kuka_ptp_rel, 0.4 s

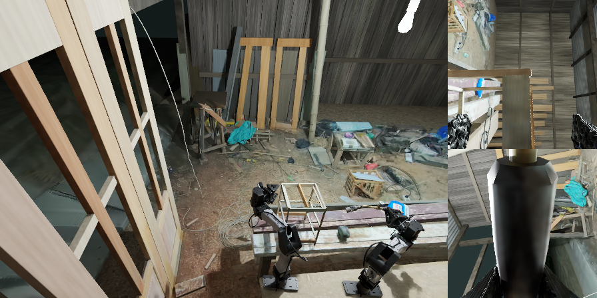R joints -53 67 43 28 -63 103, 313 -396 326, 99 15 2, 0 17 -99, 27. L joints 28 87 68 18 78 -89, 402 254 356, 63 -77 -1, 0 -1 100, 77. Camera -672 513 1453, 80 6 -59, 7 -100 0

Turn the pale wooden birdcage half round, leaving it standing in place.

R: PTP_REL {A1 -0.07, A2 0.15, A3 0.02, A4 0.27, A5 -0.43, A6 0.10}
R: GRIP(0.0)
L: PTP_REL {A1 -0.05, A2 -0.03, A3 0.03, A4 -0.48, A5 -0.08, A6 0.41}
L: GRIP(76.5)
